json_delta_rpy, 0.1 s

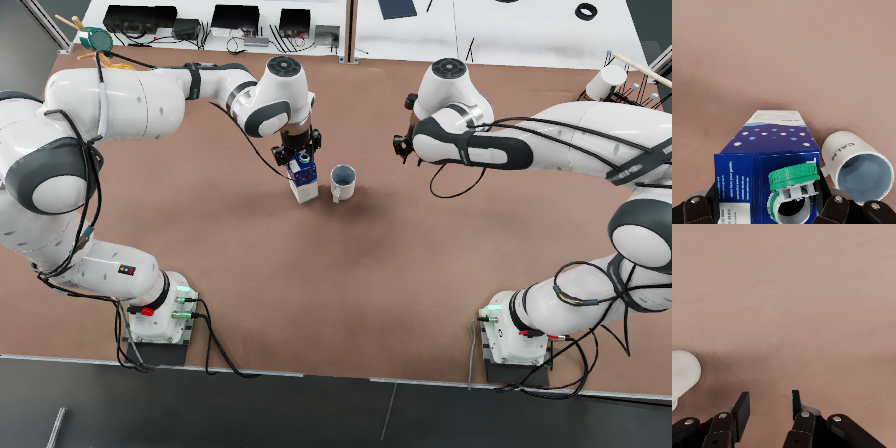R 399 -195 211, 0 0 -100, -15 -99 0, 40. L 382 135 199, -3 -1 -100, 52 -85 -1, 70. Camera -175 4 1117, 37 1 -93, 6 -100 1

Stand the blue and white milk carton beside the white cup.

{"left": {"position": {"x": -0.2, "y": 0.4, "z": -3.7}, "rotation": {"roll": 0.2, "pitch": -0.2, "yaw": 0.0}, "grip": 0.34}}
